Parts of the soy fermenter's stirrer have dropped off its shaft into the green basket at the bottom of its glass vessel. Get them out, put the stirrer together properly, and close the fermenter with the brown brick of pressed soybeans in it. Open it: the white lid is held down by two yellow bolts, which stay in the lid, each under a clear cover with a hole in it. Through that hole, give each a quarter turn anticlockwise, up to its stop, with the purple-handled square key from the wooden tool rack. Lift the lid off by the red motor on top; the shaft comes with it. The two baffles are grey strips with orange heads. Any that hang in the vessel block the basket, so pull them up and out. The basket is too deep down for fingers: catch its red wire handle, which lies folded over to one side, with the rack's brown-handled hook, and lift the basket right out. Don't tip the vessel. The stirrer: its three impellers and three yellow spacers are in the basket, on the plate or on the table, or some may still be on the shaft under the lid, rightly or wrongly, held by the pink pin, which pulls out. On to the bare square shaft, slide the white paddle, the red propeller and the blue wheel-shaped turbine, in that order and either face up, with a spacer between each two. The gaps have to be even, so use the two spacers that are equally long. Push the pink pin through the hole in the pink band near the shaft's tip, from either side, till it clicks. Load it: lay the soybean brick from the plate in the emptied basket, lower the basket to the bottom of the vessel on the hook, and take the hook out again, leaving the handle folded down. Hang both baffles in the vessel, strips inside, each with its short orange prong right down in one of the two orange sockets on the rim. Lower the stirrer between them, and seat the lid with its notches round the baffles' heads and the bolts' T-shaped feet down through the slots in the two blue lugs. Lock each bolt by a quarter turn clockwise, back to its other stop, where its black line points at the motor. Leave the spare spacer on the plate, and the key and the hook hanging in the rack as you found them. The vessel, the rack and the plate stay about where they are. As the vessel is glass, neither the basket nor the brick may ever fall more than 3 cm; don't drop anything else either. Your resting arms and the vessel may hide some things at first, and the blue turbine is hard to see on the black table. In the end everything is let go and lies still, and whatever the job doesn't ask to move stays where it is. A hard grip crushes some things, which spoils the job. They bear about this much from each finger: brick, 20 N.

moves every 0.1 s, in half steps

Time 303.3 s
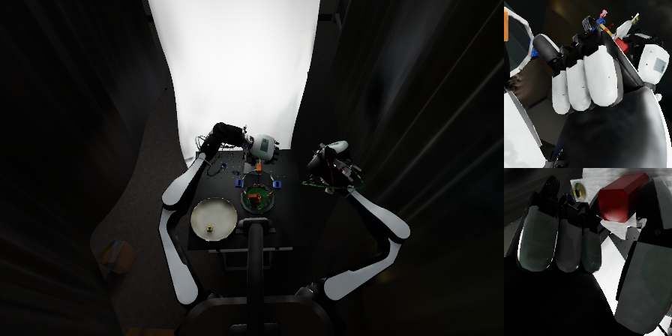C557 R588736399504600496456498410026 L511739414502595468600496494027

hold
hold
hold
L493498492496488498506
L490494485495478497506
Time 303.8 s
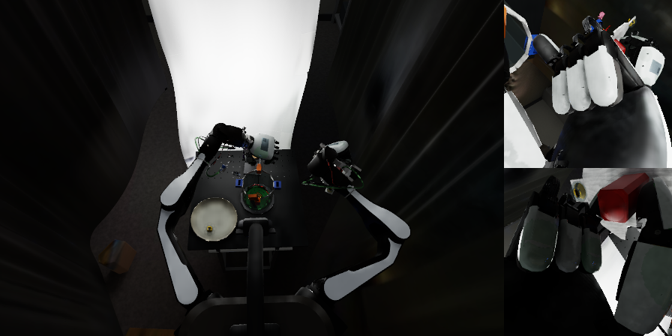C557 R588736399504600496456498410026 L511738413504594466600495499028

L483490480495470494506
L476486478495464491505
L469486477495460491505
L466484474494456490500
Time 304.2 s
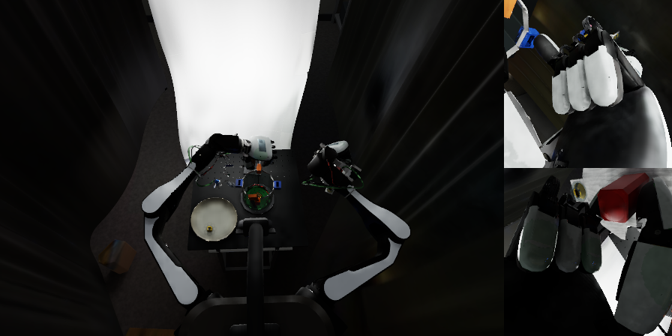C557 R588736399504600496456498410026 L509737408517591462597492525029

L468482472494456490500
L471480472495456488500
L474480473496458490500
L476480473496460490500
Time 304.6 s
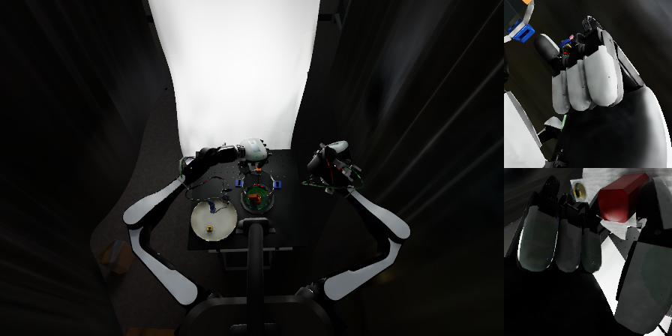C557 R588736399504600496456498410026 L505735402534587464583490554029

L479482473496464490500
L482482473496468490500
L488488476499476493500
L491492481499482496500
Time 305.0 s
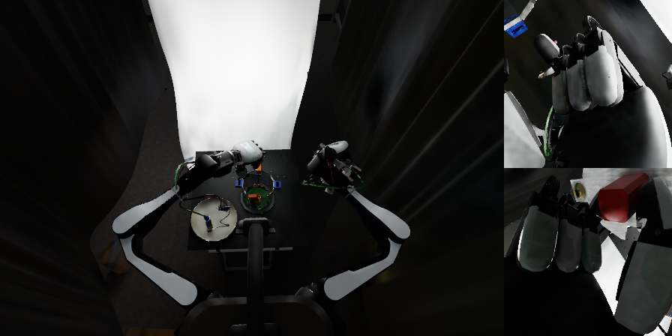C557 R588736399504600496456498410026 L502733399545584469570488571029

L494496481497486497500
L496496483497486497500
L493498474496478495500
L494500466495470494500
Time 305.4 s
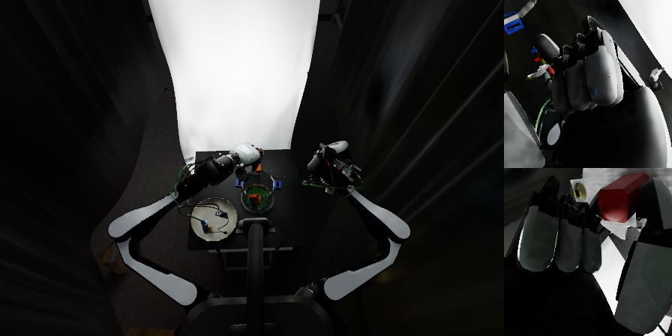C557 R588736399504600496456498410026 L501732395554581475555488583029

L498506454492466494500
L499510448492464494500
L502518438490458495500
L504526428489452494500
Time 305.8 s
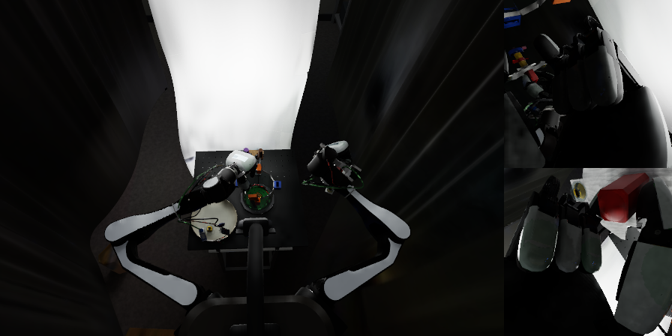C557 R588736399504600496456498410026 L501733387566574490526490596029

L505528429488458495500
L507526435489464496500
L508514461494482500500
L507508481
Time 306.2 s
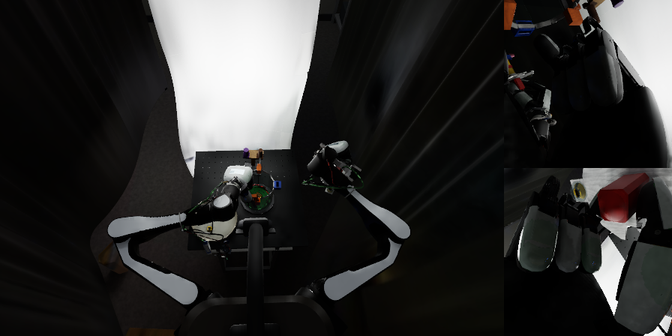C557 R588736399504600496456498410026 L501736377570572500505496600029

L506500495
hold
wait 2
L507518505
L513536512497500500500
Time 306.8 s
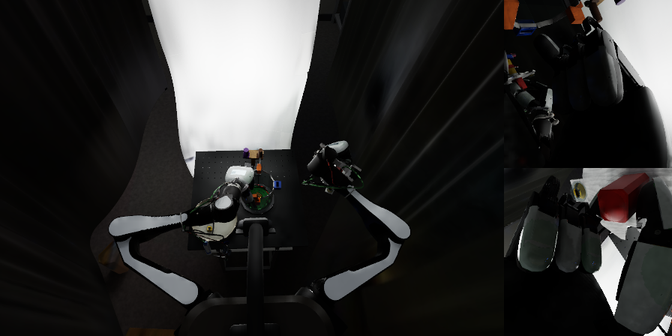C557 R588736399504600496456498410026 L502738378569572500505495600029

L512548508
L511548504
L506542500
L503538497
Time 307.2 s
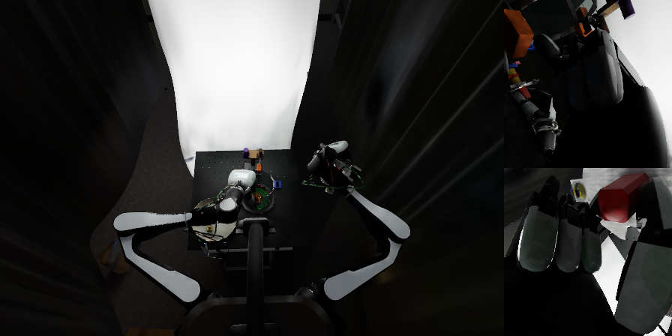C557 R588736399504600496456498410026 L504746379569572499505496600029

L500524497
L500510497
hold
hold
hold
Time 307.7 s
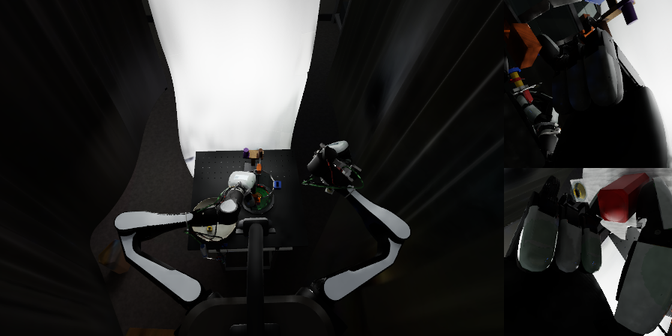C557 R588736399504600496456498410026 L504748379569572498505497600029

L500500500500500500468
L500500500500500500468
L501500502500500500482
L500500500500500500493
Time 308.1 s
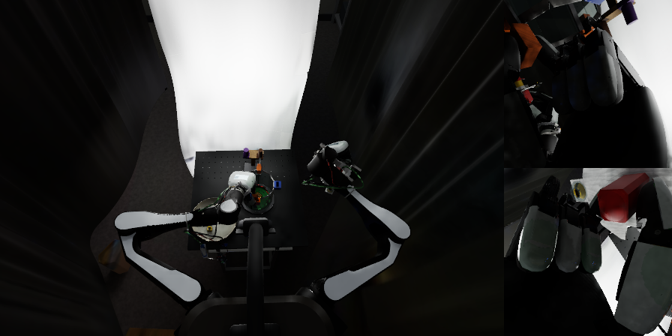C557 R588736399504600496456498410026 L504748379569572498505497600012

L500500500500500500493
L500500500500500500493
L503494500497500515493
L506488500498498531493
L511484501499496533493
L517482498498498528493
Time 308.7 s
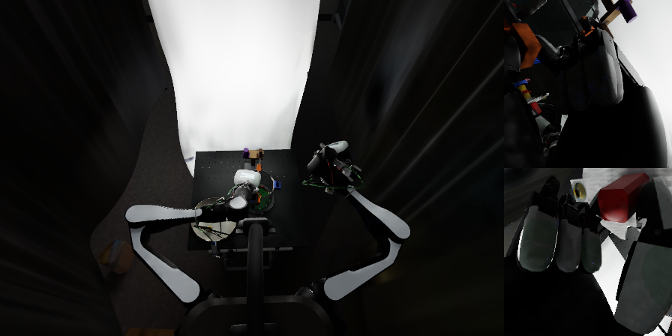C557 R588736399504600496456498410026 L505747378555584497506500600012

L513466499499500517493
L510452499
L505428503
L504410505
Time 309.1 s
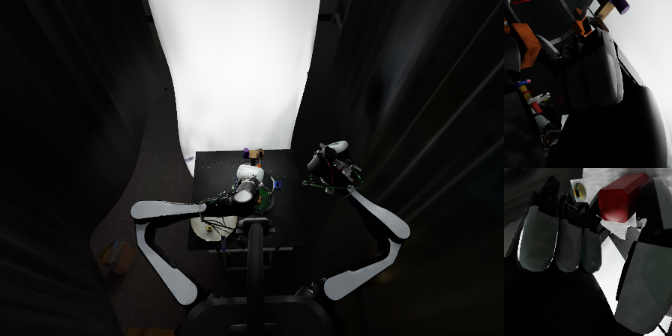C557 R588736399504600496456498410026 L505737378549587495505503600012

L504412507
L504422507505504496493
L504454505503520497493
L504476507503532497493
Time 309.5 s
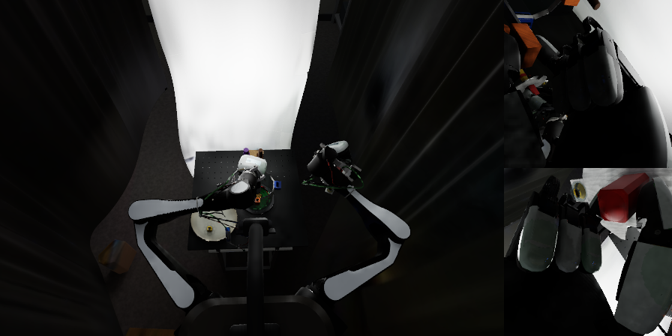C557 R588736399504600496456498410026 L507725378548587492516500599012

L505492509499548496493
L498496513499560496493
L496494520501562492493
L494492524501560492493
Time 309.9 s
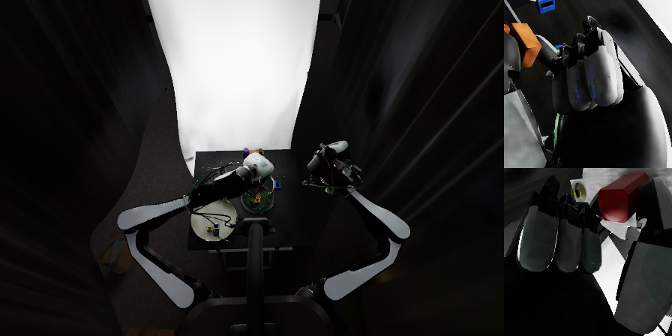C557 R588736399504600496456498410026 L508726378537588470560502580012

L494494526501556492493
L497494527501552492493
L498496525498550494493
L498498523497548497493
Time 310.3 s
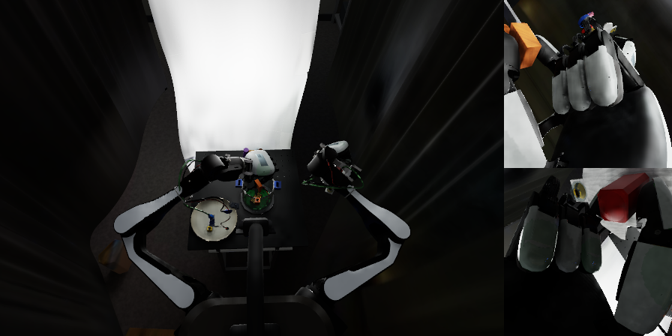C557 R588736399504600496456498410026 L508724380524587457588499547012

L497500524497552497493
L503502516497558500493
L502504514495552504493
L505504512495548504493
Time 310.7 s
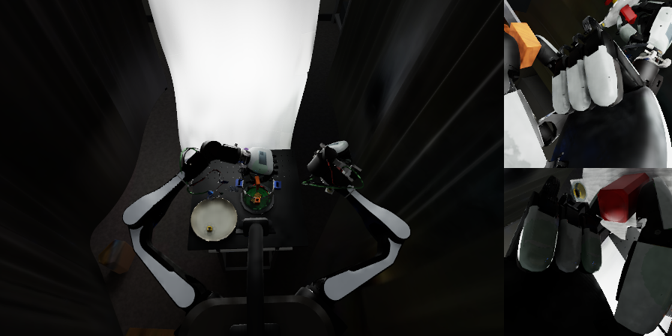C557 R588736399504600496456498410026 L508724383506587451600498509012

L508516506497534503493
L508532503497522503493
L504560499497510503493
L502578496
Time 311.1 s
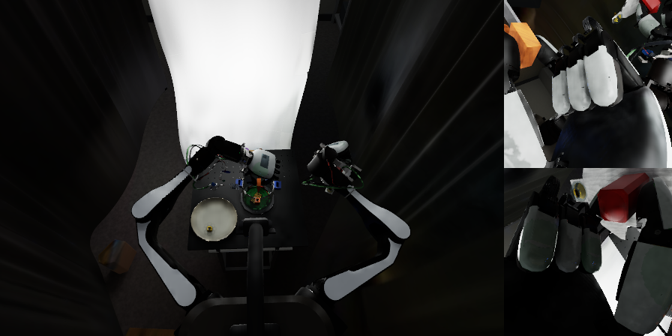C557 R588736399504600496456498410026 L509732384499587450600499495012

L498576491
L497564484
L495534485
L495512494
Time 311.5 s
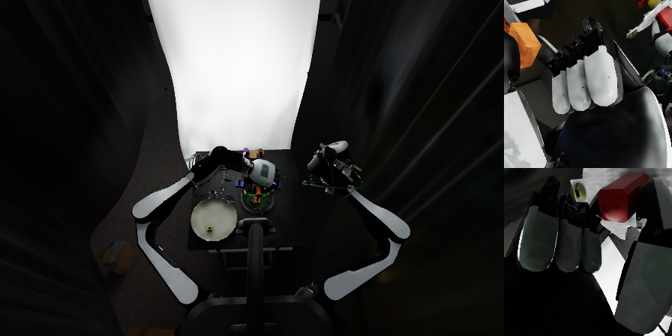C557 R588736399504600496456498410026 L509742382497586449600500495012

hold
hold
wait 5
L500504500500502497493
L501510502500506494493
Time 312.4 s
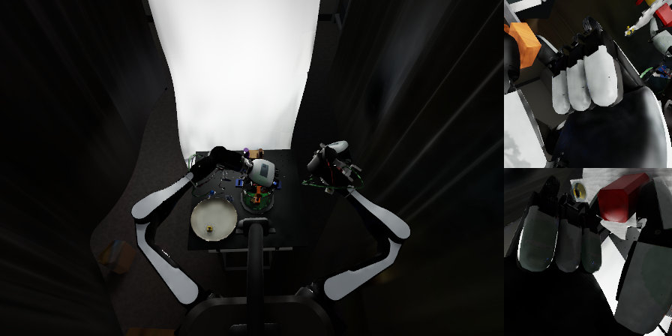C557 R588736399504600496456498410026 L510742382499587450600498494012

L498512501
L494518500
L497516500
L500514500
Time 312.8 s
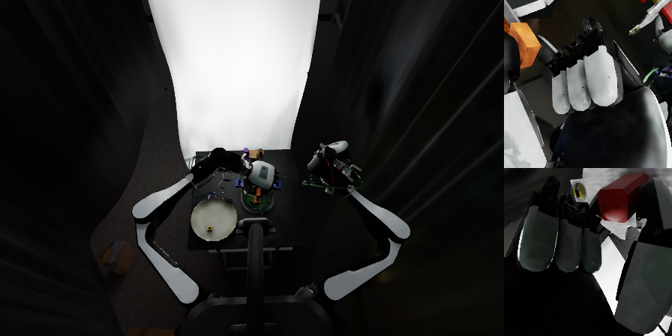C557 R588736399504600496456498410026 L509744381499587450600497492012

L500508500
L498506501
L498504501
hold
